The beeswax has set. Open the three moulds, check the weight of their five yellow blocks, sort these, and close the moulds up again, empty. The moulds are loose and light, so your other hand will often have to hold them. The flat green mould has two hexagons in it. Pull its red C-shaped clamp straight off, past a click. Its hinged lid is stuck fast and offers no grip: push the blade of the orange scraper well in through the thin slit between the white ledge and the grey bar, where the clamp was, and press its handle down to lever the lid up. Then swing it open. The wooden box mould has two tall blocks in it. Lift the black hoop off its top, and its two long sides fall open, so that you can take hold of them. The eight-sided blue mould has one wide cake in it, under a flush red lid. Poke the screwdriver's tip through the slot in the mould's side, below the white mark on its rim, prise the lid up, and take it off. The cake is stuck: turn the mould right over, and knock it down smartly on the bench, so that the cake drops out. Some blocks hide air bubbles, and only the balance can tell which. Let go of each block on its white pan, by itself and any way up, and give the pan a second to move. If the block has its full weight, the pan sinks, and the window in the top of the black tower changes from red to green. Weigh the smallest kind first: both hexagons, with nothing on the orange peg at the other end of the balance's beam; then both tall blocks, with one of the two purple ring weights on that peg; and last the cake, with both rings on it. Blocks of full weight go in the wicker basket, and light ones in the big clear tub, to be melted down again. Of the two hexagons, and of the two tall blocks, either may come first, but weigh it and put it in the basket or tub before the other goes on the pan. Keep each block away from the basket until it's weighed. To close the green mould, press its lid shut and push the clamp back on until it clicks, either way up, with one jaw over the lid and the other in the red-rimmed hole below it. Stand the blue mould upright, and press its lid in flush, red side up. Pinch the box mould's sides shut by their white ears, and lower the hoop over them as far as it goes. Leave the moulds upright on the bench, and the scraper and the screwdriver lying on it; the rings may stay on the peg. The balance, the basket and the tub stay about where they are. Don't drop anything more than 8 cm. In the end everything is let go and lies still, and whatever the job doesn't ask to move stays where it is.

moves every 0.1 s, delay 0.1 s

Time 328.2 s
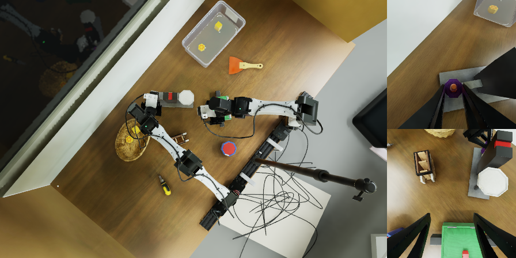C587 R518819278444582490483500599069 L453845303515568572599497483027

R516511473499485503500 L501501500500500500509
R516510471499482503500 L501485502502500502500
R515509473499481504500 L497468504504500506500
R516508471499480504500 L494453504506499508500
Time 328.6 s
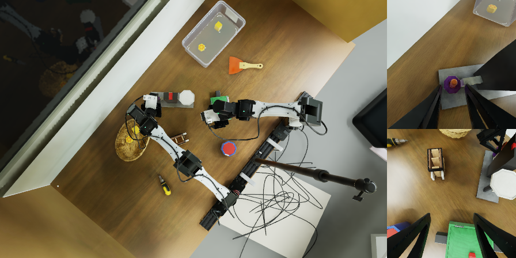C587 R522821272442579482471500596069 L454846301517568572598493483038

R513507477499484503500 L492452505506499509500
R515507474499482504500 L491444503509498511500
R520508470498478506500 L489439501511498512500
R522508469498477506500 L479438493512497513500
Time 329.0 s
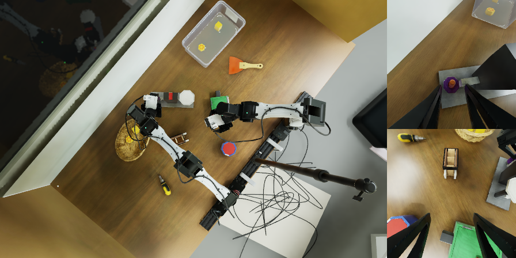C587 R527822266442576472456500590069 L454843301516566573598496483038

R520507471498478506500 L468439486512497513500
R517506474499480506500 L460444480511496513500
R514506479499484504500 L461452480509496513500
R515506479499484504524 L473459473507495512500
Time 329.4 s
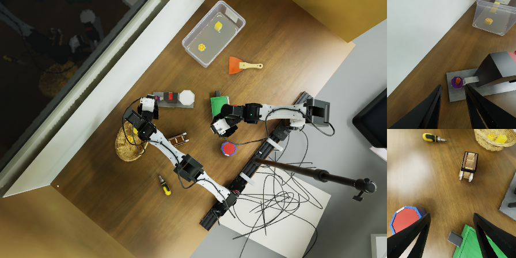C587 R532823260443573461442498581069 L450835299512562578599501484038

R516507478498483505524 L486463468505494511500
R518508475498481505511 L494466461503492509500
R514506480499485503500 L492466473503494509500
R514505480499485504500 L490468470502492509500
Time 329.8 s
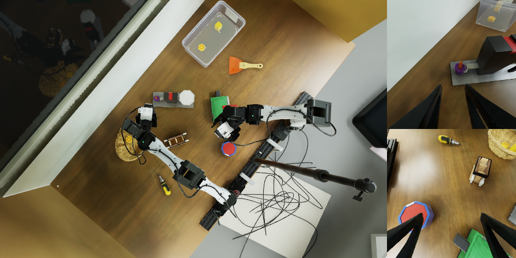C587 R536825255447570452430496571092 L447834288506560579599503490038

R515506480499484504500 L491472464502491509500
R518507477498483505500 L493474456500489508500
R515507481498485504500 L489471465501490509500
R517506480498485504500 L488471465501489510500
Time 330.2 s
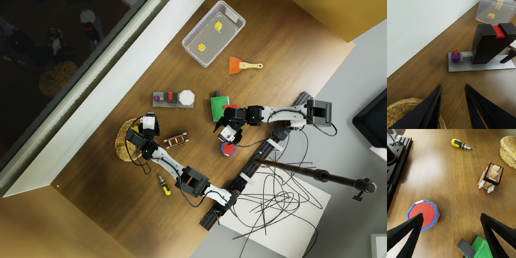C587 R539825251450568446423493563092 L450835278503561579600502495038

R518506479498484505500 L491474462501489509500
R520507476498482505500 L492476455500488508500
R515506481498486504500 L488474467500490508500
R516509481498485503500 L488475467500490509500
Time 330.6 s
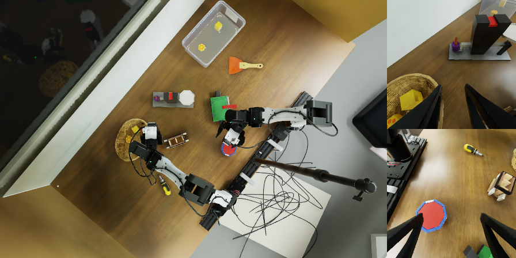C587 R544826246455565438415490551092 L451834265495562579600503504038

R519515480498484502500 L491477464500489509500
R522520477498482501500 L493479456499488509500
R517524481498484502500 L490478453499487509524
R511527487498486504500 L490478453499488509524
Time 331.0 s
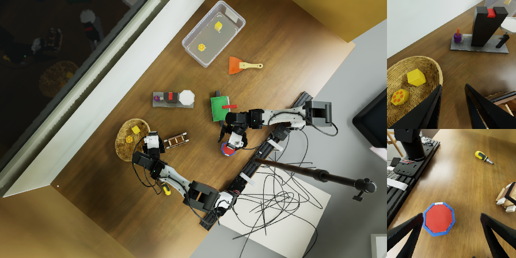C587 R547827242461562433410487541092 L453834255490563577599503510038

R509527491498488505500 L492479454499488509511
R510522493499491502500 L492480454498488510500
R510516495499494499500 L493481453498489510500
R508512496499496499500 L493482454498489510500
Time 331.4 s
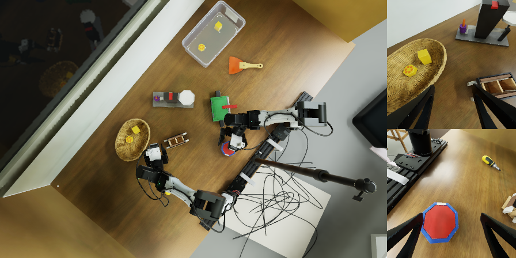C587 R548832240464559428407481531092 L455833239481564575597502522061

R508511496498497498500 L494483453497490510500
R508512497498498497500 L496484454497490509500
R509512497498498496500 L497485454497491509500
R507509498499498497500 L497486453497491508500
